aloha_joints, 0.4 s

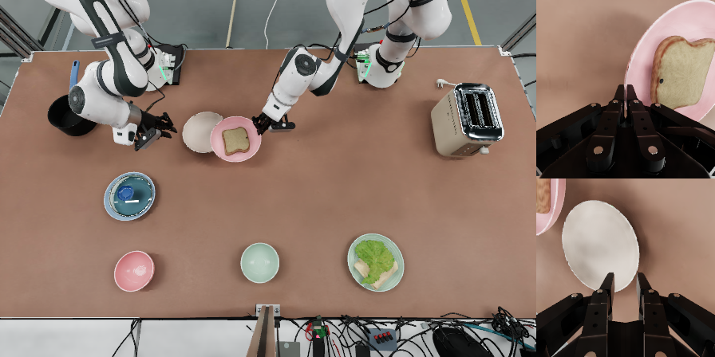R joints 18 -5 -5 -151 33 132 -43, 349 -358 136, -22 36 -90, 46 -78 -43, 28. L joints -63 23 1 -126 -42 170 -37, 333 -18 109, 10 -41 -91, 25 -87 42, 5. Camera 863 22 1042, -34 -1 -94, 0 100 -1
[-1.106, 0.395, 0.022, -2.206, -0.738, 2.970, -0.651, 0.05, 0.321, -0.096, -0.080, -2.635, 0.580, 2.311, -0.742, 0.32]

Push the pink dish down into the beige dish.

[-1.296, 0.469, 0.132, -2.092, -0.611, 2.952, -0.889, 0.00, 0.321, -0.096, -0.080, -2.635, 0.580, 2.311, -0.742, 0.32]
